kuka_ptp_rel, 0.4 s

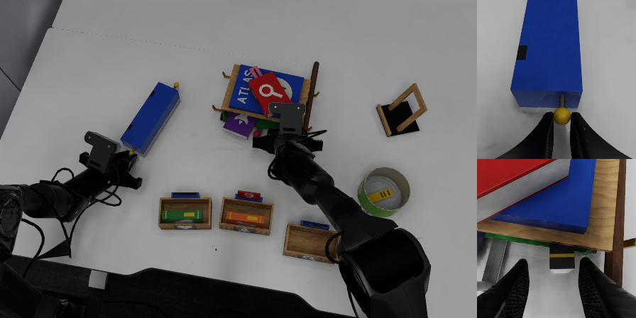R joints 35 122 -81 -46 26 65, 462 -62 74, 62 8 -78, 13 -99 0, 35. L joints 5 103 -25 27 -36 -10, 355 278 44, 73 -20 -65, -26 -97 1, 12. Camera 30 -37 944, 38 7 -92, 19 -98 0

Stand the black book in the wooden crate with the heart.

R: PTP_REL {A1 0.07, A2 0.05, A3 -0.11, A4 0.08, A5 0.11, A6 -0.03}
R: GRIP(30.1)
L: PTP_REL {A1 -0.25, A2 0.01, A3 0.24, A4 -0.57, A5 -0.17, A6 0.42}
L: GRIP(0.0)
